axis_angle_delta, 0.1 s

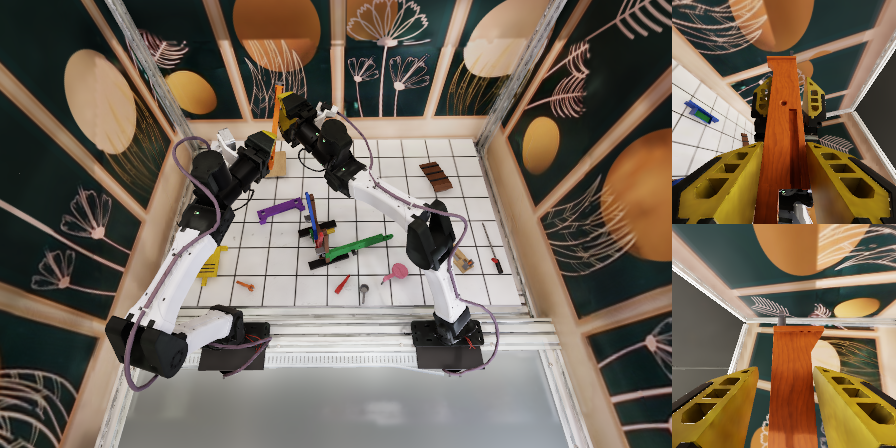R 464 140 432, 69 67 29, 16 25 -96, 52. L 356 157 414, 86 -51 -1, -13 -24 96, 38. Camera -182 3 951, 51 1 -86, -1 -100 -1

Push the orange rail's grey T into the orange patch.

right position: 0.8 0.7 -0.8; rotation: -0.60 0.80 0.00 2.6; gripper: 5.3
left position: 0.1 -0.1 -0.4; rotation: 0.12 0.98 -0.17 0.8; gripper: 0.0
